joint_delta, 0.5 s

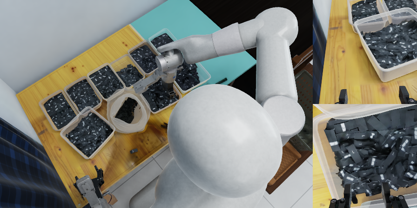R joints 91 45 -118 -98 48 55 34, 388 -203 69, 0 0 -100, 97 -26 0, 41. L joints 56 15 -10 -128 -14 9 -8, 299 259 107, 89 -13 -44, -15 -99 0, 71. Camera 16 159 1137, 31 -25 -92, -63 -78 0

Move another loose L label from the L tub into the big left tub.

R473490498522500483480501
